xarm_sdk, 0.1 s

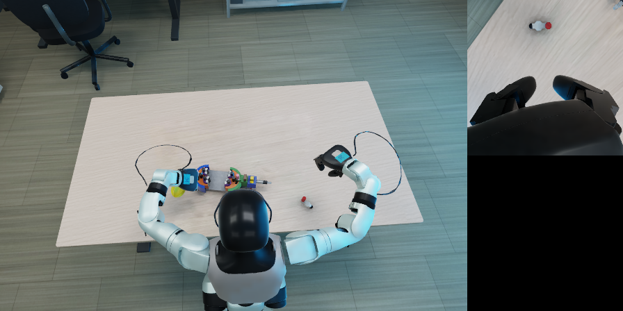R 280 -308 222, -1 1 -100, 70 72 0, 21, tips -11 68 125, -10 96 123, -47 42 56. L 311 241 97, 25 47 -84, -14 -85 -52, 38, tips 12 56 127, 13 103 131, 46 40 54. Camera -112 27 1105, 47 -1 -88, -5 -100 -2
right.set_servo_cartesian([280.0, -308.4, 221.6, -179.9, -0.5, 135.8])
right.set_gripper_position(183)
right.move_thumb(-10.6, 68.0, 125.2)
right.move_index(-9.7, 95.6, 123.2)
right.move_middle(-46.9, 42.4, 55.7)
left.set_servo_cartesian([311.1, 240.7, 96.9, -148.6, -8.5, -14.7])
left.set_gripper_position(345)
left.move_thumb(11.9, 56.4, 127.0)
left.move_index(12.9, 102.9, 130.8)
left.move_middle(45.8, 39.6, 54.2)

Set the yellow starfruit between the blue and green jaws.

right.set_servo_cartesian([279.9, -308.3, 221.4, -180.0, -0.5, 135.8])
right.set_gripper_position(234)
right.move_thumb(-10.6, 68.2, 125.2)
right.move_index(-9.6, 95.2, 123.1)
right.move_middle(-46.9, 42.4, 55.5)
left.set_servo_cartesian([314.5, 212.2, 142.6, -152.9, -8.6, -12.3])
left.set_gripper_position(0)
left.move_index(13.0, 103.2, 130.9)
